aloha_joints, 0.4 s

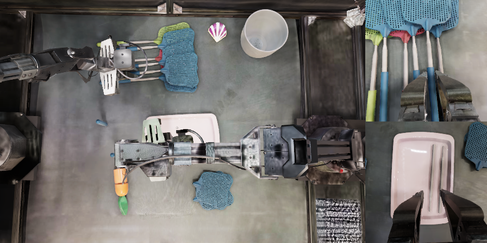R joints 2 48 -40 -5 109 175, 3 -10 82, 8 -45 -89, -99 -13 -2, 25. L joints 43 14 39 -82 22 113, 227 106 16, 5 -64 -77, -100 -7 0, 11. Camera 0 -9 854, 10 -4 -99, 1 -100 4
[0.749, 0.251, 0.684, -1.427, 0.381, 1.964, 0.16, 0.027, 0.836, -0.706, -0.081, 1.906, 3.060, 0.39]

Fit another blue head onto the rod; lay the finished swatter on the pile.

[0.752, 0.264, 0.669, -1.415, 0.384, 1.952, 0.39, 0.024, 0.840, -0.687, -0.069, 1.895, 3.073, 0.40]
